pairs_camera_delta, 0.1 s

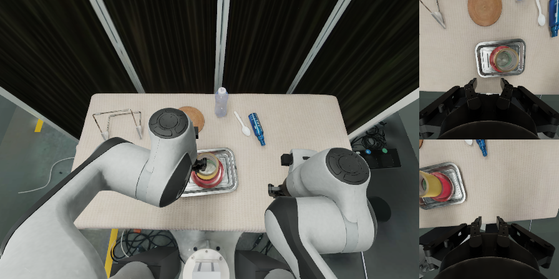R 228 172 652, -1 39 92, 100 8 -3, 38. L -78 98 671, -2 39 92, 100 0 2, 60. Camera 858, 0 -39 -92

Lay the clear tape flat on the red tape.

R: position x=+0 y=+0 z=+0 grip=+1 | L: position x=-2 y=+10 z=-8 rotation rx=-0.2 ry=+1.4 rz=-0.1 grip=+1
